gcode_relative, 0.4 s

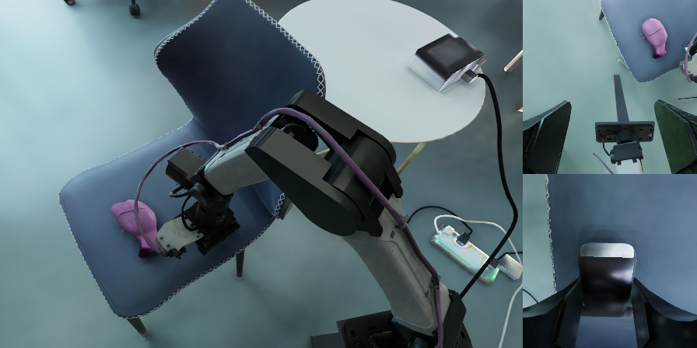R 279 3 468, -15 25 -96, 82 57 2, 48. L 280 332 899, 45 -1 -89, 0 -100 1, 87. Camera 31 -6 1162, 47 -16 -87, -19 -98 8

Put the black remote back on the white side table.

T1 G91 G1 X0.2 Y-0.4 Z53.4 A0.4 B0.0 C0.5 S3.0
